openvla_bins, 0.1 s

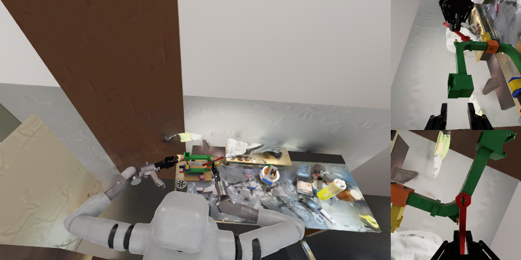R 110 205 1081, -18 -74 65, -37 -56 -74, 10. L -119 188 1079, 89 -26 38, -6 75 66, 32. Camera 1193, 2 -65 -76

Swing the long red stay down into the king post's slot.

137 123 128 129 135 131 0 128 128 128 128 128 128 114
